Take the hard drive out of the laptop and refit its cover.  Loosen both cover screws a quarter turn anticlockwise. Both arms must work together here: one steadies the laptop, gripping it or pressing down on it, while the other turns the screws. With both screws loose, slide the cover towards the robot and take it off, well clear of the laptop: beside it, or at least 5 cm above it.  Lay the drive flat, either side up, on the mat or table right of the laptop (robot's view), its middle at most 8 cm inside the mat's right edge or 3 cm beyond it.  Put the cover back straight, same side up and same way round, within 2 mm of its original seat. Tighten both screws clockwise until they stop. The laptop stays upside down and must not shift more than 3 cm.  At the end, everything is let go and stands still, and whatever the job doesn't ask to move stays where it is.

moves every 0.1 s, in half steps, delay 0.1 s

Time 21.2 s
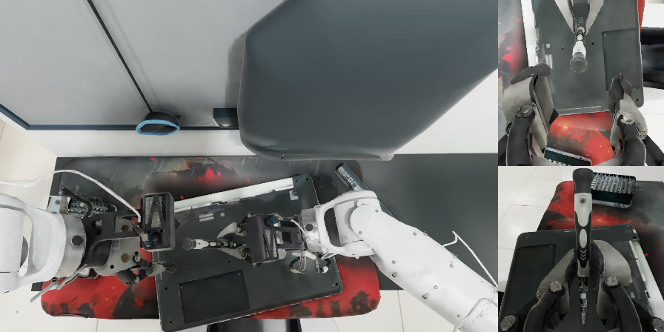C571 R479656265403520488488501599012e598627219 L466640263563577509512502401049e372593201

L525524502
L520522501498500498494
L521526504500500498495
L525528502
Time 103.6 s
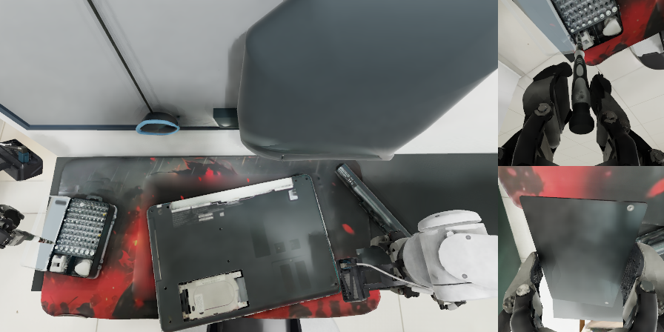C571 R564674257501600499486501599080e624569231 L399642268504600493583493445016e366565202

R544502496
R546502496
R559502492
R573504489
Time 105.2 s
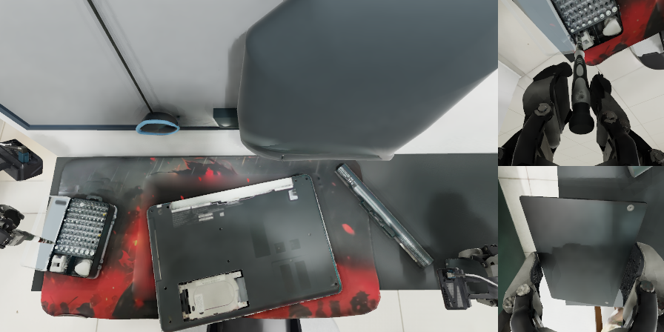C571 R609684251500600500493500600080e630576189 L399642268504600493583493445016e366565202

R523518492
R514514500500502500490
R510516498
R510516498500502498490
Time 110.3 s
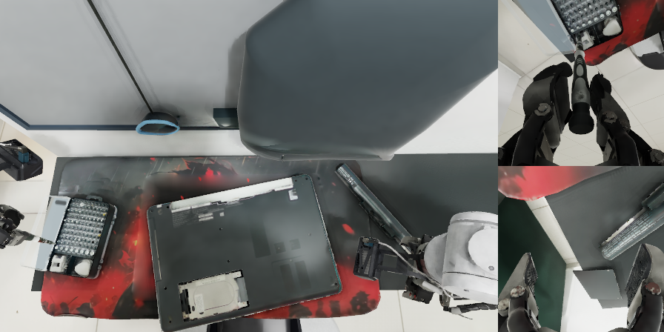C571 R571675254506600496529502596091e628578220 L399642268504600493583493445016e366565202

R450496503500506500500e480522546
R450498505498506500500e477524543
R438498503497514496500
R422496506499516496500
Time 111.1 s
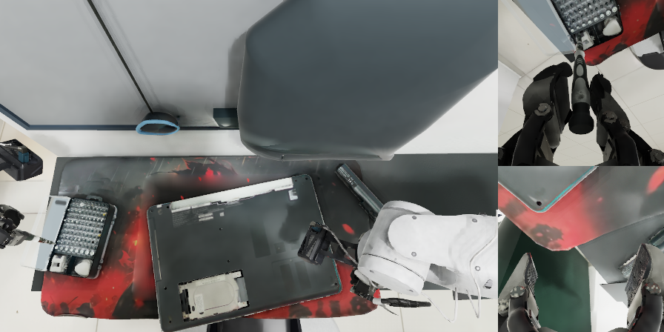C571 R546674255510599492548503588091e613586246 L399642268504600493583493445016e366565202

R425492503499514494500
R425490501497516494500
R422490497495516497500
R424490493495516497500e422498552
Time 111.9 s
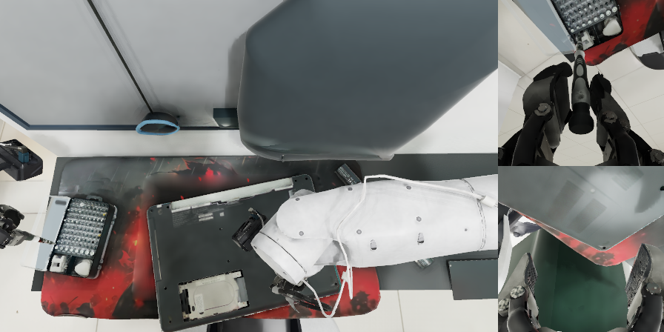C571 R517670252515597483568502573091e583588266 L399642268504600493583493445016e366565202

R426486482493516495500e419490526
R452492490496510499500e447478519
R455492498499510496500
R444490492495516493500
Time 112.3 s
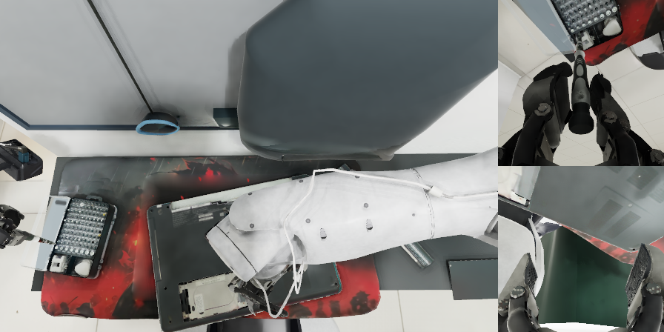C571 R507669250516596478574503567091e571586270 L399642268504600493583493445016e366565202

R426484484493516495500
R454490490496510499500e436436517
R458492501503510495500e427416513
R447492497501516492500
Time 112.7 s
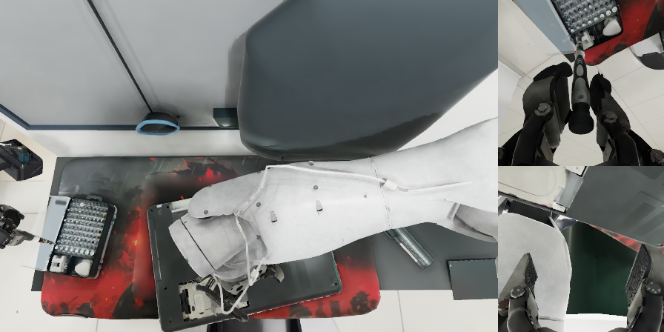C571 R496667246516594471580504559091e558580272 L399642268504600493583493445016e366565202

R437490497501516494500
R443502498506518497500
R444512495510522500500
R463526498519524505507
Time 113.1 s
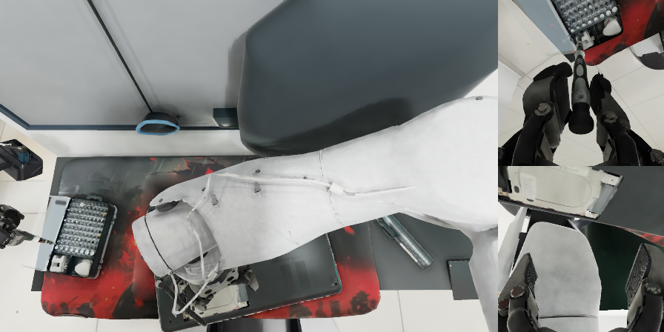C571 R484666244515594470588502548091e544570272 L399642268504600493583493445016e366565202

R478534502526522508507
R493536497525520506508e485488495
R495530493521516506505e489502498
R497526494517512505500
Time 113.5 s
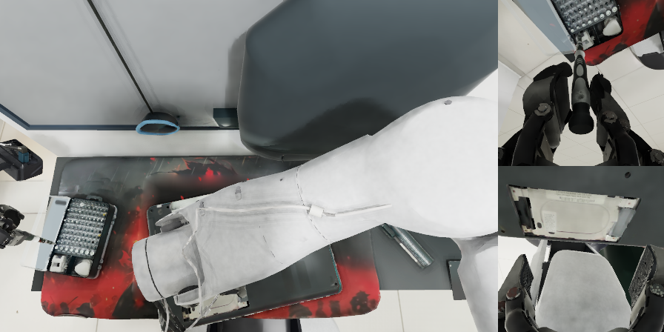C571 R479674244505599487595500531101e538566270 L399642268504600493583493445016e366565202

R497514494507506503500
R497512492505506503500e481484493
R496512499509508503500e474472490
R502512502510506500500
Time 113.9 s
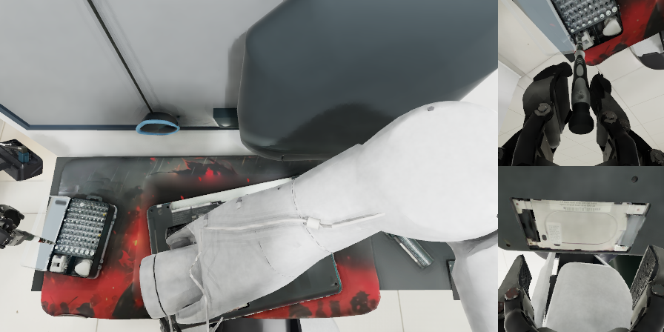C571 R478677243502600492597500526102e536566270 L399642268504600493583493445016e366565202

R498512500509506503500
R497512496507506503500
R497512494507506503500e483494493
R499510494507504503500e483492493
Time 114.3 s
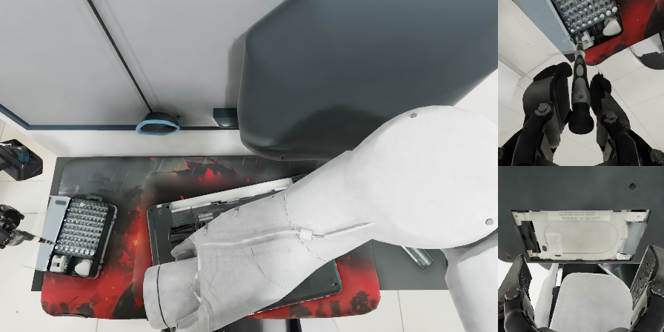C571 R477679243499600497598502521102e534565269 L399642268504600493583493445016e366565202

R502504500
hold
hold
hold
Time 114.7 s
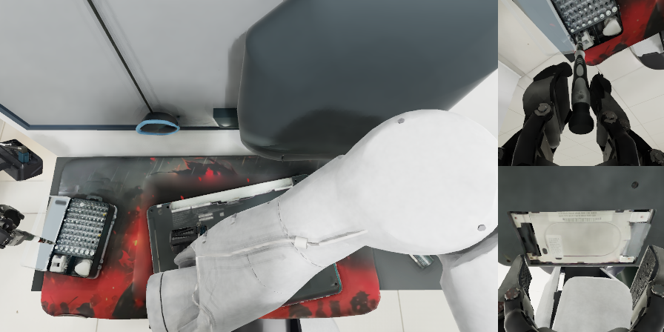C571 R477680243499600500598501521102e532565268 L399642268504600493583493445016e366565202

R500508498500500498507
R497516496500500498507
R497518494498500498505
R497514496
R498512498
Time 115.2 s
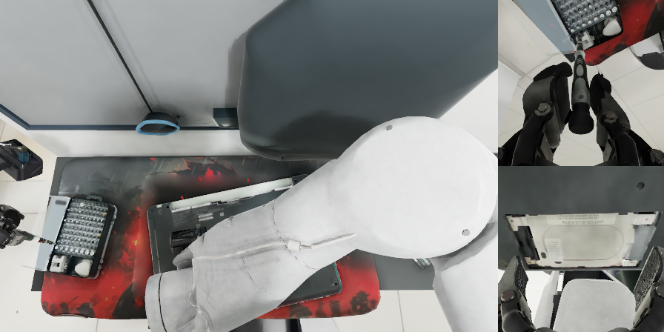C571 R477683243500600499598500521108e531567268 L399642268504600493583493445016e366565202

R498514498
R498510498
R498508498
R498508500
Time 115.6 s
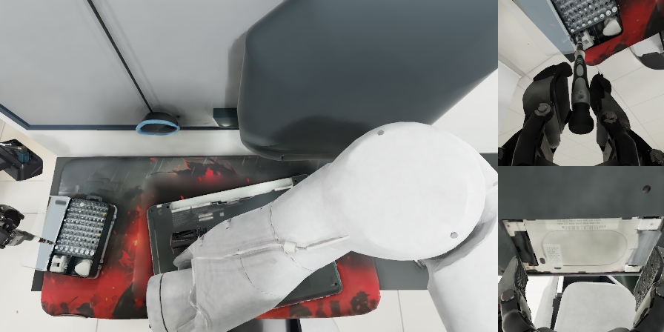C571 R477684242500600499598500521108e530568267 L399642268504600493583493445016e366565202

R498506500
hold
hold
hold
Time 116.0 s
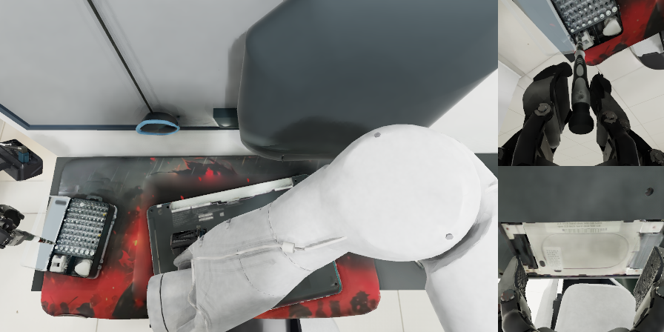C571 R476685242500600499598500521108e530569267 L399642268504600493583493445016e366565202

R500502500
R500506500
R500508500
R500510500
R500512500
R500512500e506520501
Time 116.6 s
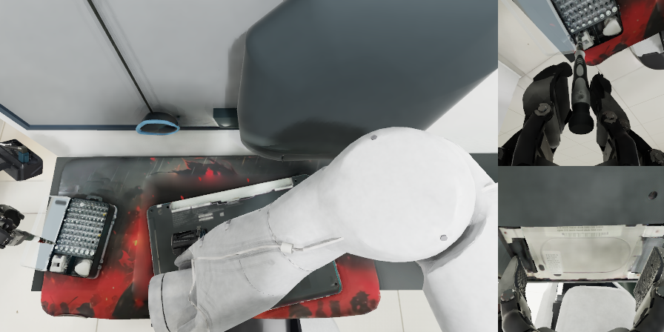C571 R476687242500600499598500521108e530570267 L399642268504600493583493445016e366565202

R500512500e507522503
R500510498
R500506500
hold
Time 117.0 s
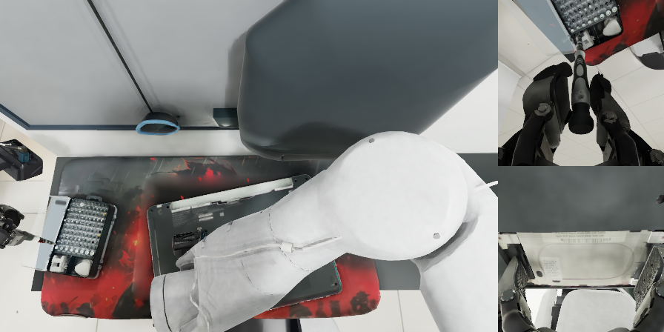C571 R476689242500600499598500521108e530573267 L399642268504600493583493445016e366565202

hold
hold
hold
R500500502500502500460
R500500502502500500460
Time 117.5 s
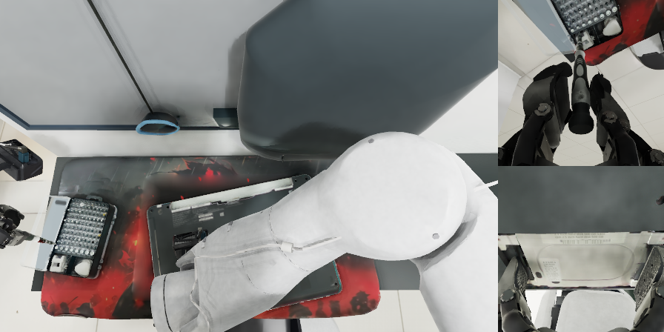C571 R476689242500600498598501521106e530573267 L399642268504600493583493445016e366565202

R500502502502500500460
R500502502502500500460
R500502502500500500460
hold
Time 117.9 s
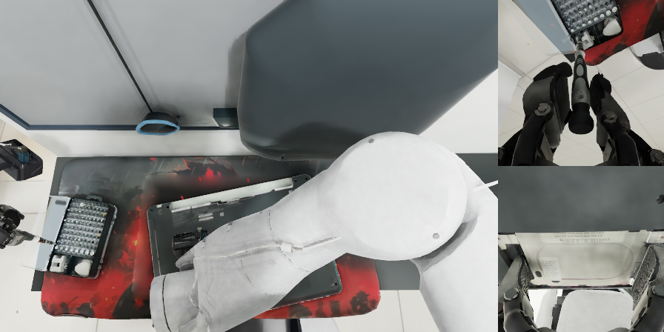C571 R476689242500600499598500521103e530573267 L399642268504600493583493445016e366565202

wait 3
R500500502
R500498502
R501496504
R501494504
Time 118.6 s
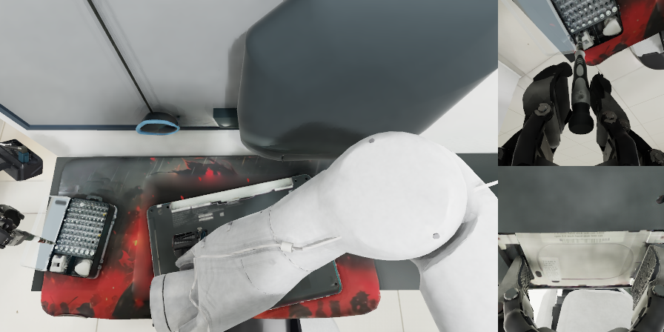C571 R476689242500600499598500520103e530573267 L399642268504600493583493445016e366565202

R500496502
R500496500500500500460
R500498500500500500460
R500498500500500500460
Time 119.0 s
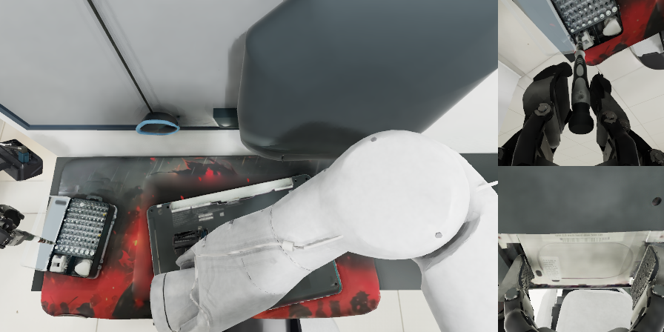C571 R477688243500600499598500520101e531573268 L399642268504600493583493445016e366565202

R500498498
R499500496
R499498496
R499496496
R500496498
hold
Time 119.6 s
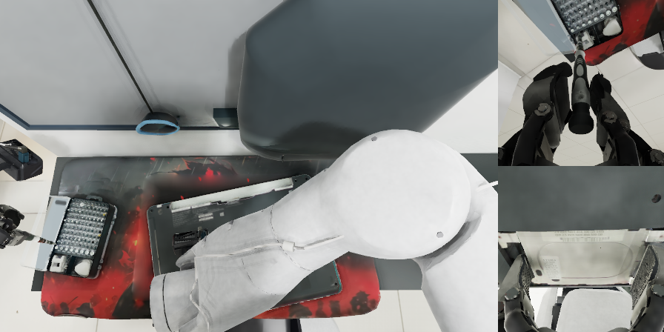C571 R477688242500600499598500520101e531572268 L399642268504600493583493445016e366565202

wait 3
R500496498
R500494498
R500494498
R500494500
hold
